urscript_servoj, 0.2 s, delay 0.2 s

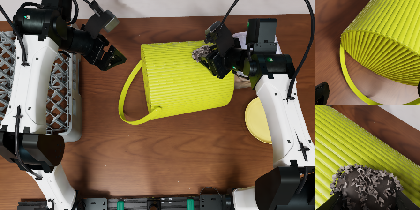R joints 0 95 85 -43 -33 -32, 427 -168 258, 52 54 -67, 69 -72 -5, 44. L joints -7 119 128 -81 38 34, 431 98 286, 19 -63 -75, -76 -57 29, 90. Camera 66 -15 885, 32 -1 -95, -3 -100 0
servoj([0.0044, 1.6541, 1.4855, -0.7519, -0.5768, -0.5535]) # right
rq_move(132) # right
servoj([-0.1173, 2.0711, 2.2354, -1.4197, 0.6641, 0.6010]) # left
rq_move(1) # left

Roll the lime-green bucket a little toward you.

servoj([0.1539, 1.6593, 1.4672, -0.7286, -0.5181, -0.4686]) # right
rq_move(151) # right
rq_move(0) # left
